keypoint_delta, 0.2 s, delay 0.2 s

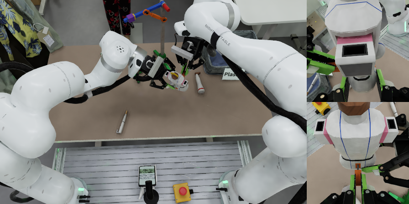R 124 808 551, -19 91 -36, -85 4 53, 12. L 86 851 525, 84 44 -32, -49 36 -79, 48. Camera 1093, -1 89 45, 100 1 0

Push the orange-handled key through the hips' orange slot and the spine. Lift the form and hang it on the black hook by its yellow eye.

R493504490490501506510500493 L500500499519487533480515469
